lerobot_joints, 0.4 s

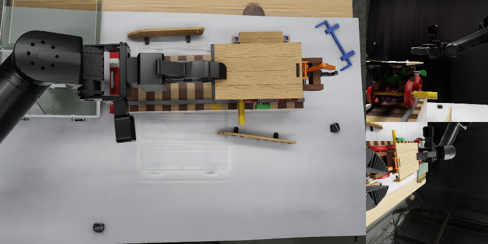R joints -7 -77 21 -74 -63 -25 77, 423 -395 221, 30 91 -28, 95 -29 11, 18. L joints -47 20 -60 -59 -66 -53 34, 420 -120 143, 0 -99 12, 1 -12 -99, 4. Camera 295 -1 699, 7 -10 -99, -1 -100 9
{"right_j1.pos": -6.6, "right_j2.pos": -76.6, "right_j3.pos": 21.1, "right_j4.pos": -74.3, "right_j5.pos": -62.6, "right_j6.pos": -25.3, "right_j7.pos": 77.3, "right_grip.pos": 19, "left_j1.pos": -46.8, "left_j2.pos": 20.1, "left_j3.pos": -60.1, "left_j4.pos": -59.3, "left_j5.pos": -65.8, "left_j6.pos": -53.5, "left_j7.pos": 33.9, "left_grip.pos": 4}

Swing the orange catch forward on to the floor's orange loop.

{"right_j1.pos": -23.9, "right_j2.pos": -71.9, "right_j3.pos": 25.7, "right_j4.pos": -74.2, "right_j5.pos": -44.0, "right_j6.pos": -13.3, "right_j7.pos": 86.0, "right_grip.pos": 21, "left_j1.pos": -46.8, "left_j2.pos": 20.1, "left_j3.pos": -60.1, "left_j4.pos": -59.3, "left_j5.pos": -65.8, "left_j6.pos": -53.5, "left_j7.pos": 33.9, "left_grip.pos": 0}
